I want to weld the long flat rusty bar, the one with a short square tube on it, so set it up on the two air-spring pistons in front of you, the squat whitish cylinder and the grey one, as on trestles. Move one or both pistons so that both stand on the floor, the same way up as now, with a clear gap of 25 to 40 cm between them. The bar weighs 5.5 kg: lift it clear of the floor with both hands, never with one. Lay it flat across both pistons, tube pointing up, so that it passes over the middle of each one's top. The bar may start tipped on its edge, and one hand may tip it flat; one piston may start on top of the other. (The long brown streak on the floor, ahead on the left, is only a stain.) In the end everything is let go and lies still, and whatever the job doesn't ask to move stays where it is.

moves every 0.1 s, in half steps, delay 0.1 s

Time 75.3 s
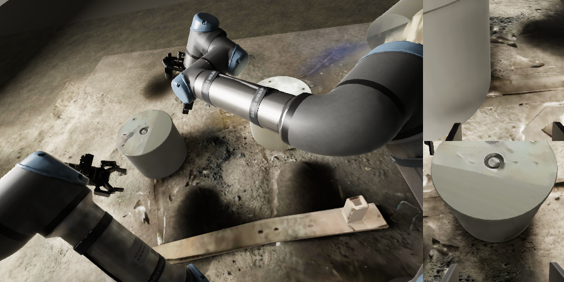C549 R434650420451587495491501600088 L362695378578562508510500400088

L509496465497500508500
L508496469497500508500
L506498470497500508500
L506498474498500506500
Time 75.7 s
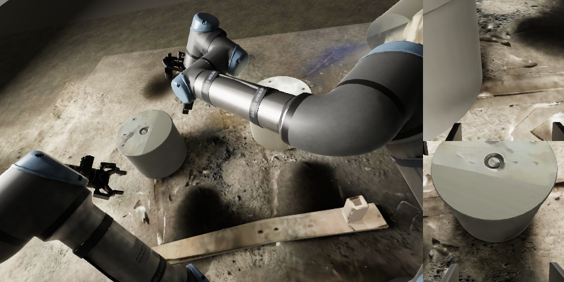C549 R434650420451587495491501600088 L363694374576565508510500400088

L506500476498500506500
L506500478
L506500478500500506500
L503500480
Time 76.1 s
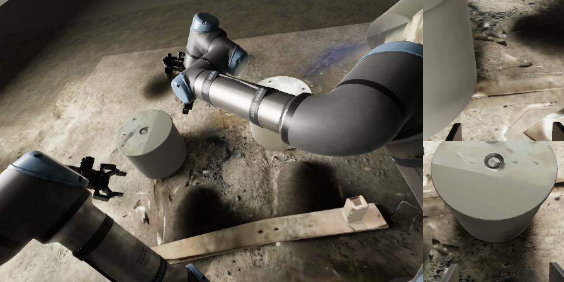C549 R434650420451587495491501600088 L364693372574567508510500400088

L503500482
L503502482
L503502484498500504500
L503502484
